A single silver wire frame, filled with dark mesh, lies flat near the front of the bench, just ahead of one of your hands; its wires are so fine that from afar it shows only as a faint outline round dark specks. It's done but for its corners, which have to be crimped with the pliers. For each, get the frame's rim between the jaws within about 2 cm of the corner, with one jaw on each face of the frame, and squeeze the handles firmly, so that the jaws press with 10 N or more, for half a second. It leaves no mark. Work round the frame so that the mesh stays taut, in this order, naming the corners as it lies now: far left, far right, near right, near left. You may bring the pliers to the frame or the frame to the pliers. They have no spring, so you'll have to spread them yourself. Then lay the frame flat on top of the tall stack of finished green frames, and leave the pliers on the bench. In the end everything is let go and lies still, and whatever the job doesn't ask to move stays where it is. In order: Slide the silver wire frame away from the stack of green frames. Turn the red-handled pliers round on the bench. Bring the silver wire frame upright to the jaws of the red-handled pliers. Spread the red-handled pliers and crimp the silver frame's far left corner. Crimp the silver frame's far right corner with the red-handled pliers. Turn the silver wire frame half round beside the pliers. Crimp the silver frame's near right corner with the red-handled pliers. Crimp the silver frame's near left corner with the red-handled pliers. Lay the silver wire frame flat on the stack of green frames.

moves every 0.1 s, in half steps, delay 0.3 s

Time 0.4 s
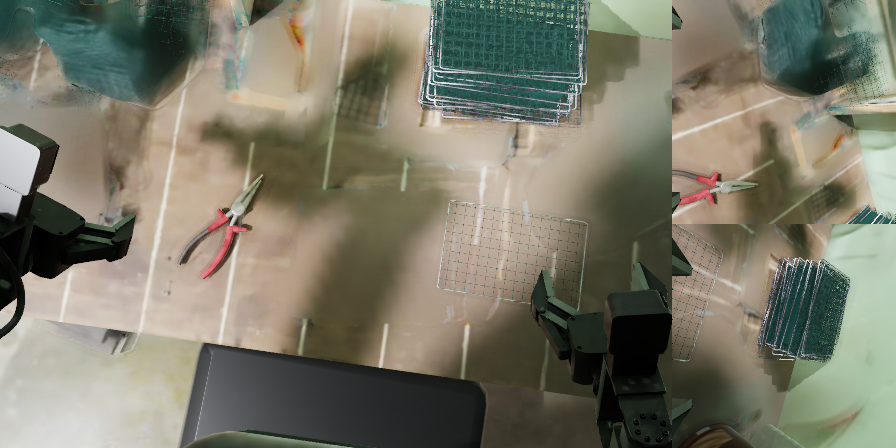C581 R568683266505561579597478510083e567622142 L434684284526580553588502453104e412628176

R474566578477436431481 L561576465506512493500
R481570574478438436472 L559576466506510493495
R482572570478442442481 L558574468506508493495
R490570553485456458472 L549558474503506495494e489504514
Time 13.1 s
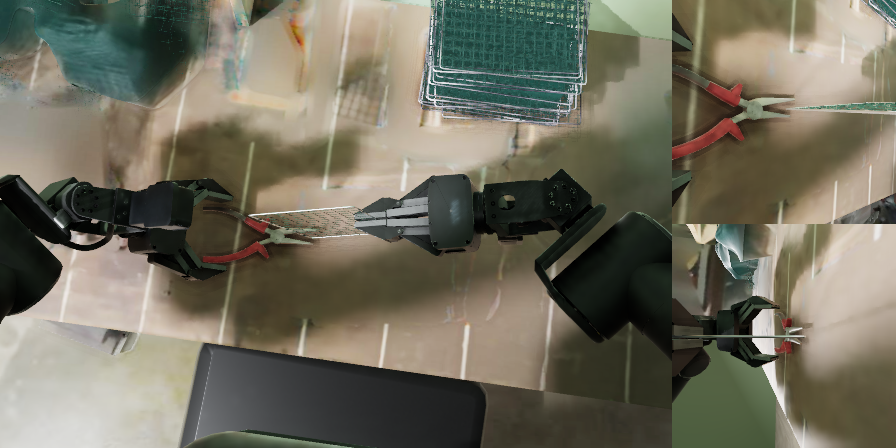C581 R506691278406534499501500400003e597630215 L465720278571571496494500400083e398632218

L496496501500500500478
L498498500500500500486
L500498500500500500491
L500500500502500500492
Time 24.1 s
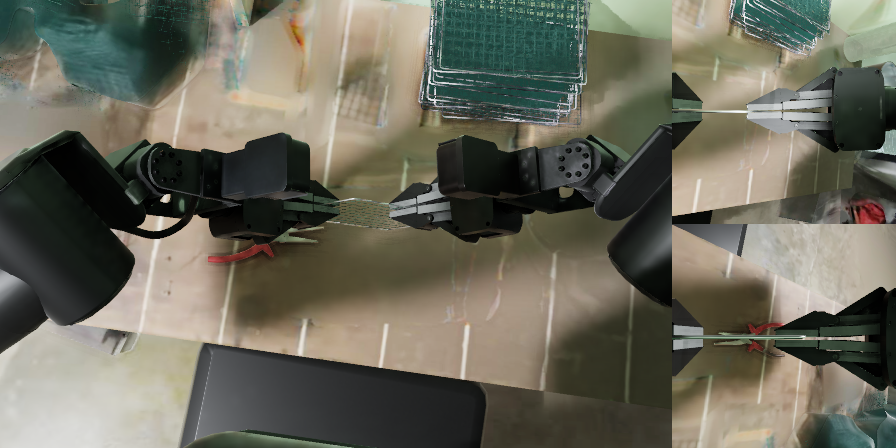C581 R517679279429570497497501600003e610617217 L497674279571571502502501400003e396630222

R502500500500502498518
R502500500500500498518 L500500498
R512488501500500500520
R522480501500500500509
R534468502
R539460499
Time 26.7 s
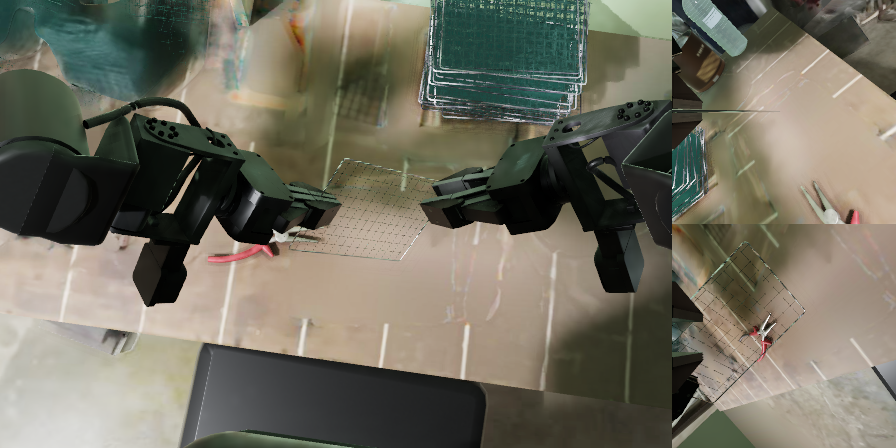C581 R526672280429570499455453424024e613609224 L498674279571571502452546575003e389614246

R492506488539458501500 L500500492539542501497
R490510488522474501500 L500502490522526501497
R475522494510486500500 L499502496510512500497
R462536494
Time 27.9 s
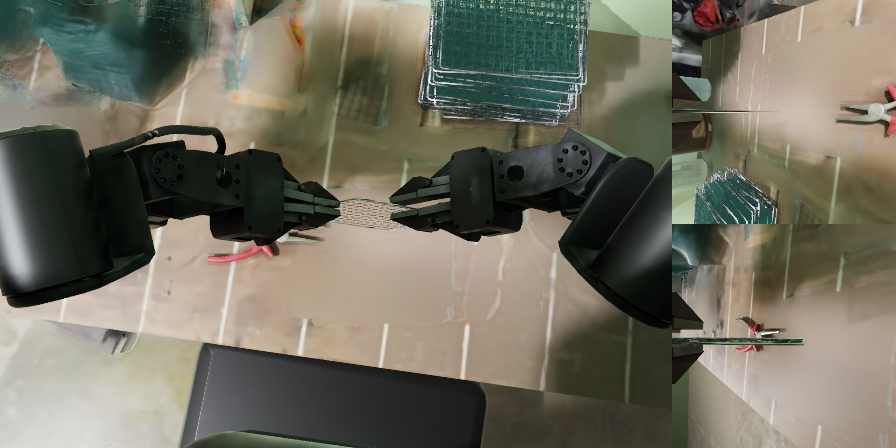C581 R517680279429571498502500400008e612611223 L498674278571570502498499600003e386609247

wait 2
L500498498498500500517
L500498498500500500518
L490488500500500500519
L476480505502498502509
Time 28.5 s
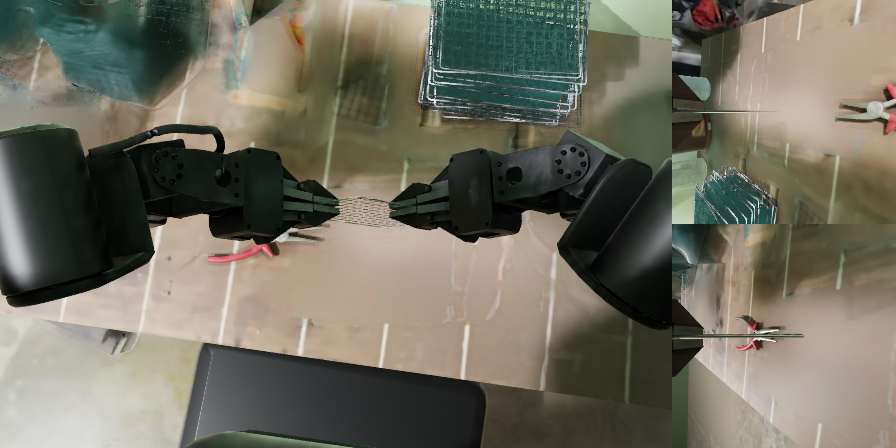C581 R517680279429571498502500400003e612611223 L498674278571570502498499600004e386608247

L464468506502498502506
L457460507
L461478508490488500508
L472498508480476500507
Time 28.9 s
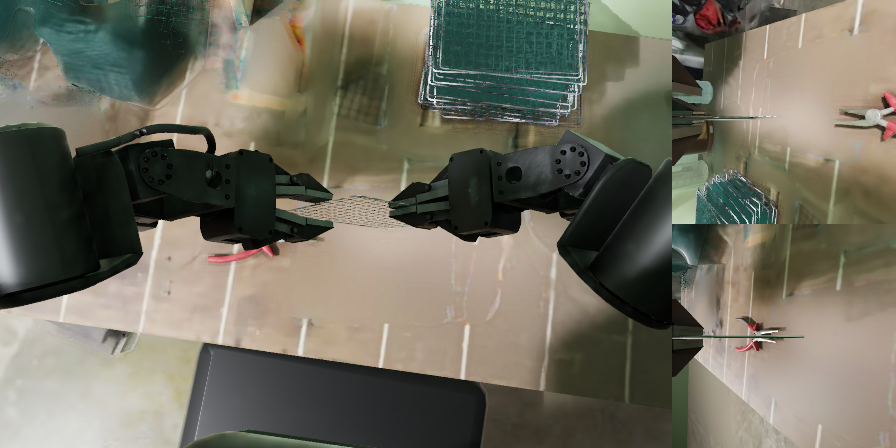C581 R517680279429571498502500400003e612611224 L495671277571570501498501600023e384605247

L472524508459458501511
L467540509444444502508
L463548510434434502511
L461552508430430503508
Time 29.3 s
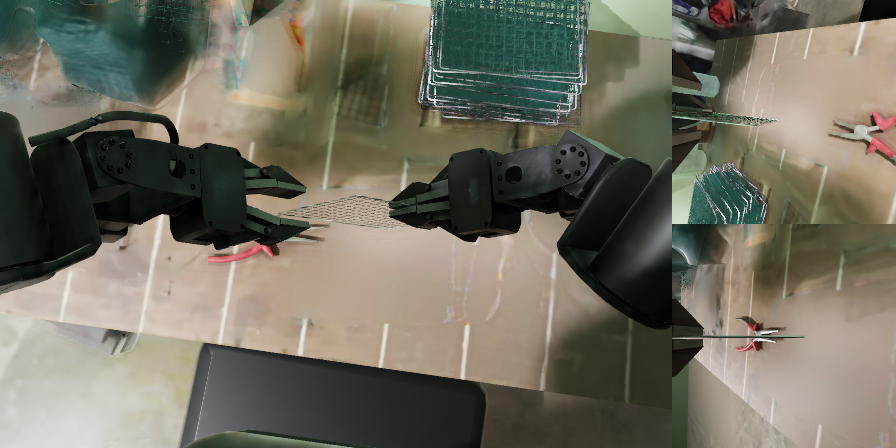C581 R517680279429571498502500400003e612611224 L489668277572570500486514598032e380600244

L459556509428430502511
L461556508428430502508
R500500500500500502498 L459556507427430504511
R500502500 L460556505427430504507
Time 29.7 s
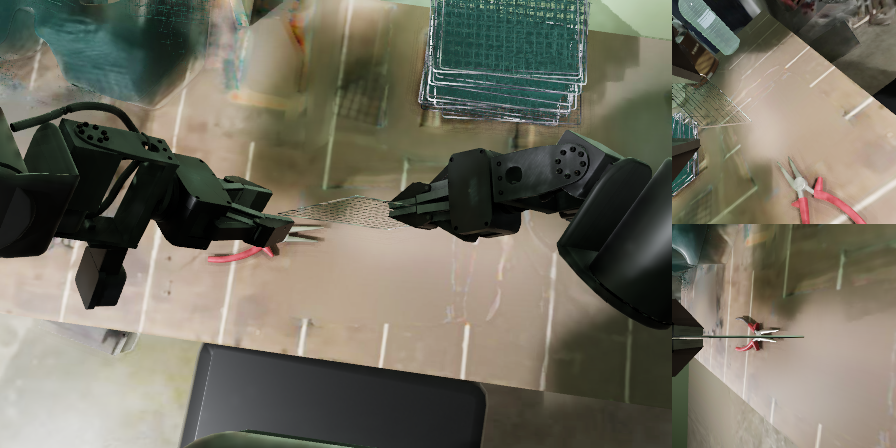C581 R517680279429571498502500400003e612611224 L483676277572570499447555564044e380602242

R500508498500500508498 L460558505427430504511
R498512498499500514498 L461560501427430504508
R502520498498502520498 L461560499427430504511
R502520498499502524498 L460558495427432506508
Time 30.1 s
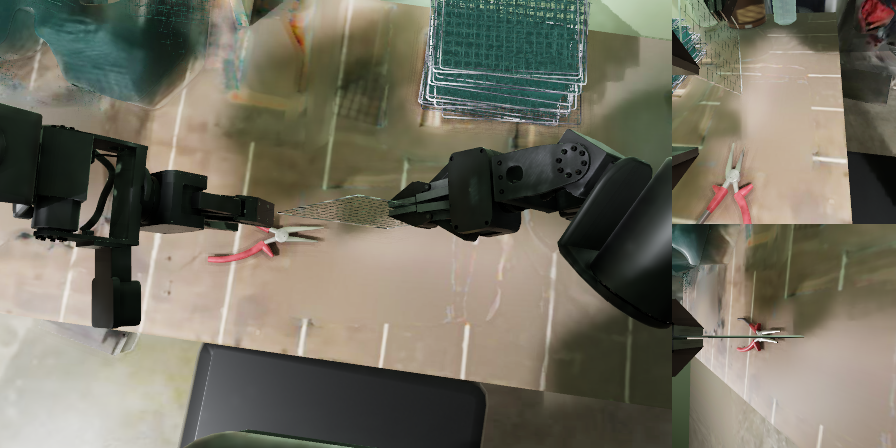C581 R516680279428569498503500400003e612611223 L476686278572570498430572495056e381605239

R501524496498502526498 L461558493427432506511
R501526496498500526498 L464556496427432504508e505524470
R500526498498500526498 L473560494434438503511e510532472
R500526498498502526498 L480560500440442503508
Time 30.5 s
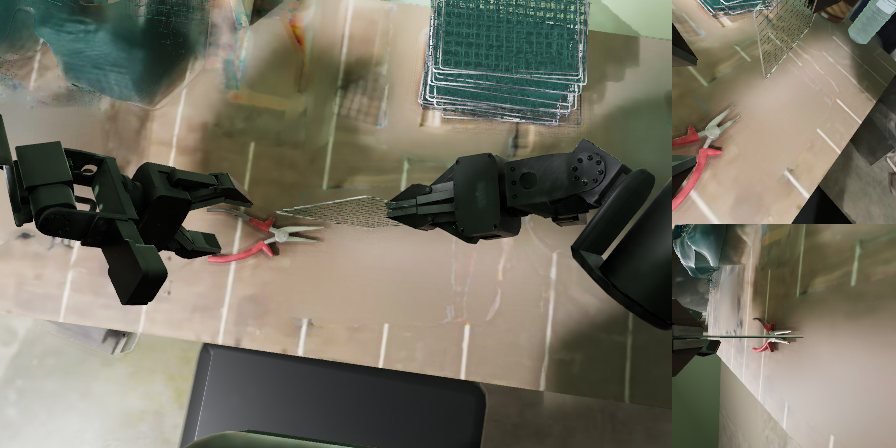C581 R516682279418557498503501400003e611614220 L469697279571570498450549429068e381609235

R500522498497502522498 L494554499458460503511
R500520498498502518498 L504548501475476503508
R502512500499502512498 L508530502487490501505
R502510498499502506498 L505516503
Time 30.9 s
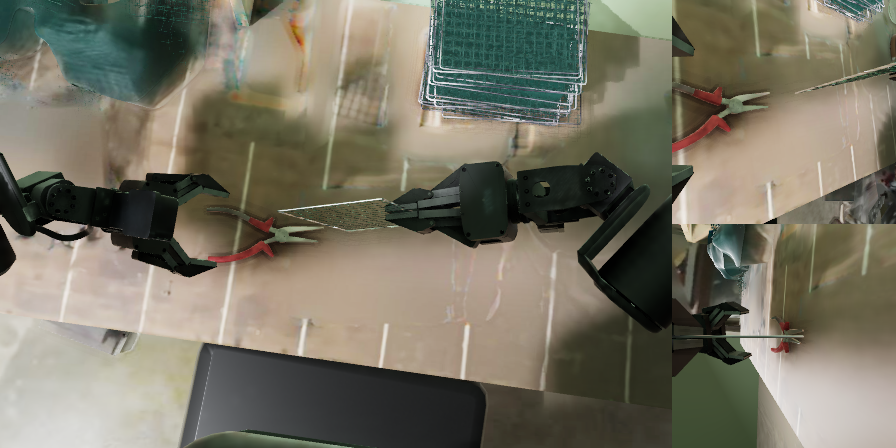C581 R515686279409541498503501400003e607620219 L464709278571570496487508401081e383614231

L503504505
hold
hold
hold
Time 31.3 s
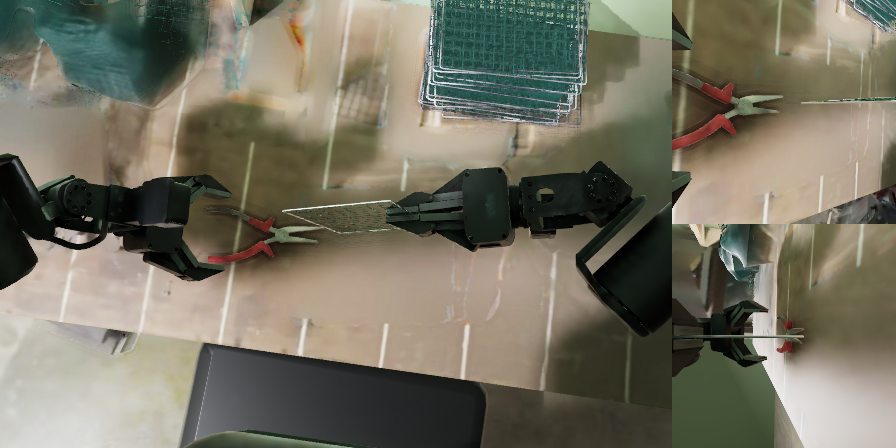C581 R515688279406534498502500400003e604623218 L465714278571571496494500400086e387619231

R498504500 L500504502
R496508501500498500498 L502510502
R483512502500496500498 L504520501
R472516504500496500498 L506526501
R465510502 L506524501
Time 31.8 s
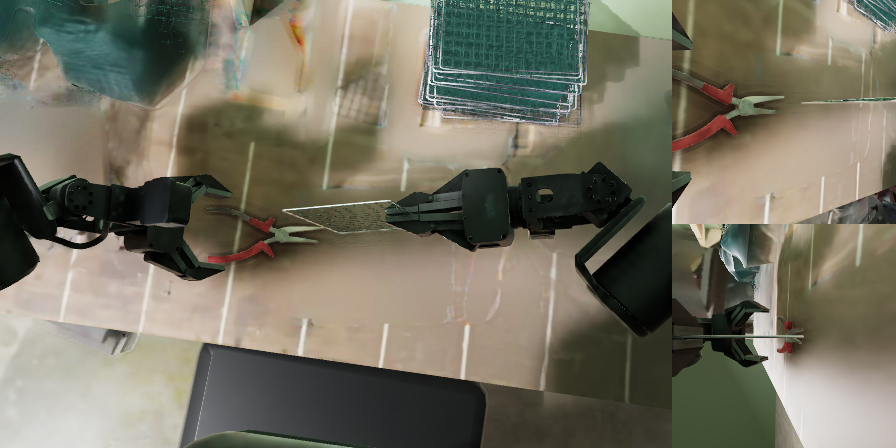C581 R515688279406534498502500400003e603624219 L465715278571571496494500400086e387620231

R463506500 L503520503
R473504500 L502510502502500500492
R484500500 L500504502502500500492
R496500501 L498496502500500498476
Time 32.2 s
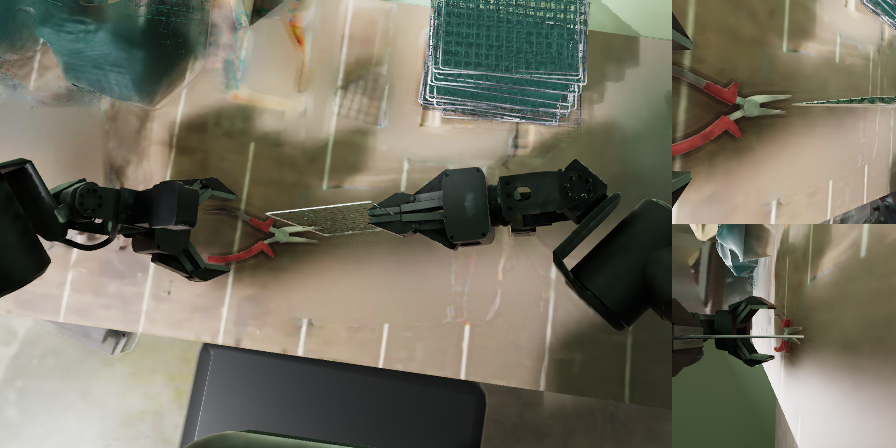C581 R510691279406534496504500400003e599626221 L466720278571571496494500400086e390623231

L494494501500500500480
L491494502500500500469
L491494502500500500479
L496496501500500500486
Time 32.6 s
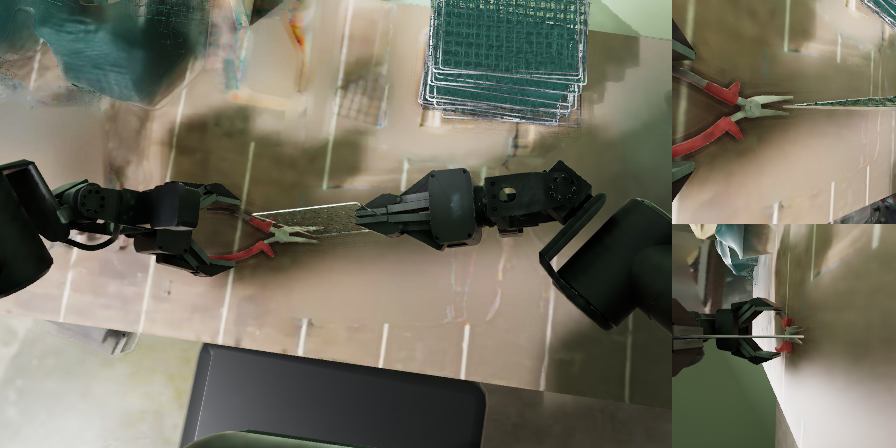C581 R507691279406534496504500400003e598627221 L467720278571570496494500400069e391623231

L496498501500500500491
L498498502500500500491
L498498500500500500492
hold
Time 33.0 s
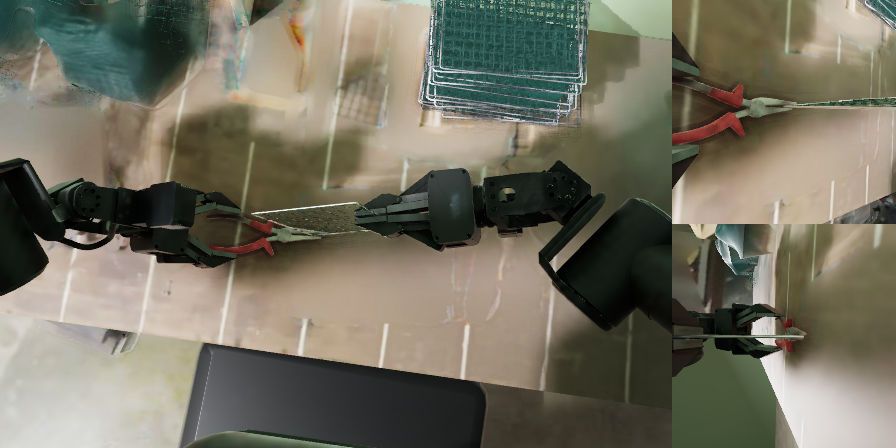C581 R507691279406534496504500400003e598627221 L466719279571571496494500400052e390623231

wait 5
L498500500500500500514
L498500500500500500513
L500496502502500500516
L502490502502500500508
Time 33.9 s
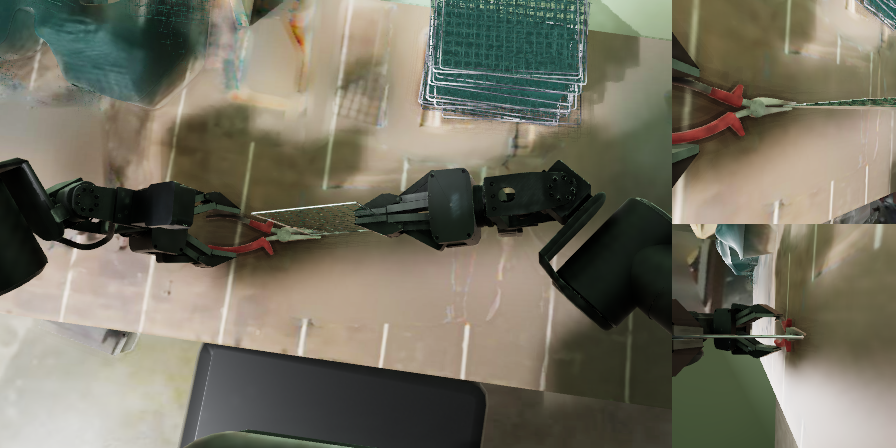C581 R507691279406534496504500400003e598626221 L465719278571570496494500400053e390622231

R506496499 L502480500500500500494
R515494499 L502472500500500500491
R533486501 L502480500500500500471
R545478502 L502492500500500500477
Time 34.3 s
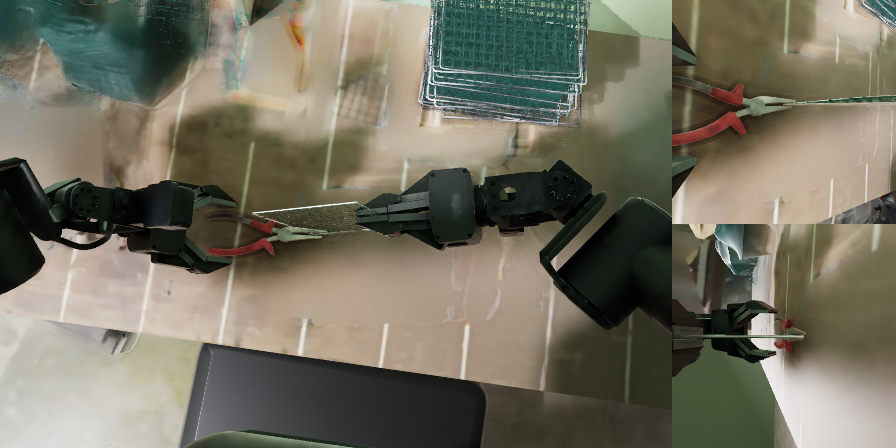C581 R507691279406534496504500400003e599626221 L465718278571571496494500400067e389621231

R540480503494500501498 L502498500500500500463
R526486502490502500498 L500498500500500500475
R508492502467512499498 L498508502500500500475
R500496500447520498498 L498516502500500500487
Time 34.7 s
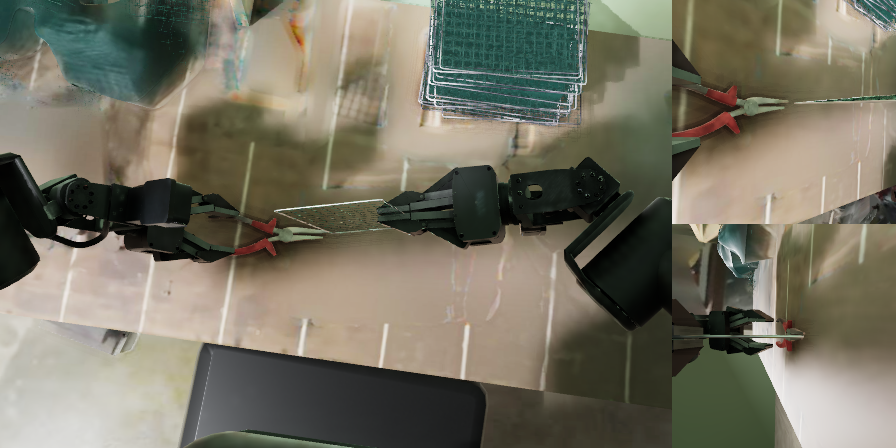C581 R514689279406534496504499400003e602624220 L465715278570571496493500400037e387619231

R495494497427524498498 L500522500500500500494
R497496497413530497498 L500520500
R498494502407532495498 L500512500500500500516
R497494503406534497498 L502504500500500500516
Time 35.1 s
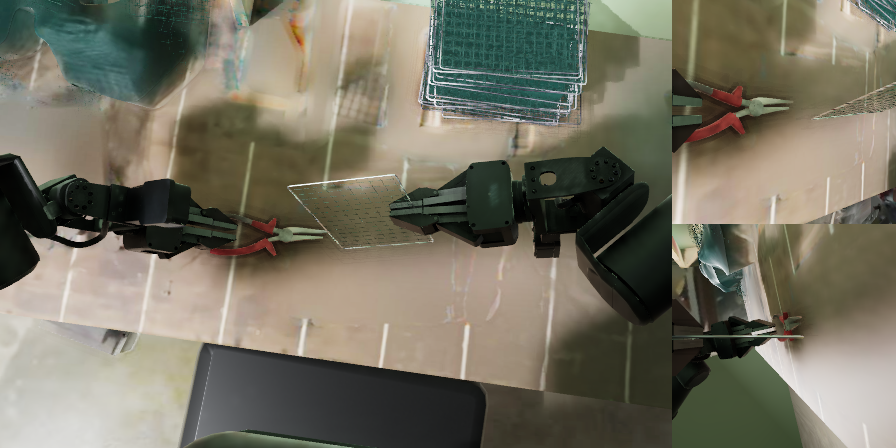C581 R517688280406534496492468405003e604621220 L465717278570571496493500400007e388620231

R496494507408534498498 L504500501500500498528
R499498506407534495498 L502502500500500498519
R498498508405534495498 L502500500500500500515
R500498508404534497498 L504496499500500500506
